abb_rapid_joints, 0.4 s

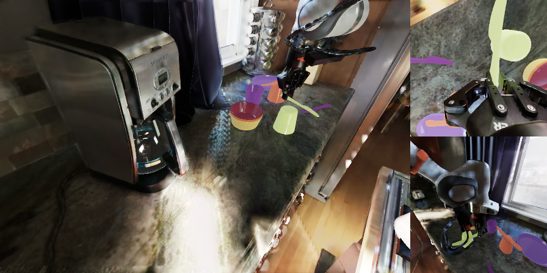R joints -8 -1 -12 -134 0 136 2, 478 -172 101, 1 0 -100, 38 92 0, 21. Camera 258 541 428, 52 -60 -61, -75 -67 1
MoveAbsJ [-8.3,-0.8,-11.6,-134.2,0.1,135.6,1.9], vmax, fine, tool0;
g_MoveTo 20.5;

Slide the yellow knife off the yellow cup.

MoveAbsJ [-11.4,9.1,-13.2,-128.1,3.7,138.0,-10.2], vmax, fine, tool0;
g_MoveTo 0.2;
